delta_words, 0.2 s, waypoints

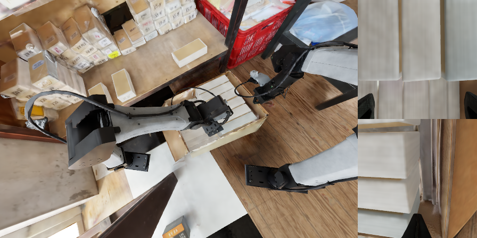R 285 542 245, -17 98 -5, 90 18 40, 0. L 82 549 159, 40 90 18, 41 0 -91, 84. Camera 567, -14 94 30, 99 15 0

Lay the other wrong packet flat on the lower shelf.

R right 1 down 6 near 2 tipnear 1 L left 14 up 5 near 8 tipnear 1 tipleft 2 close 1
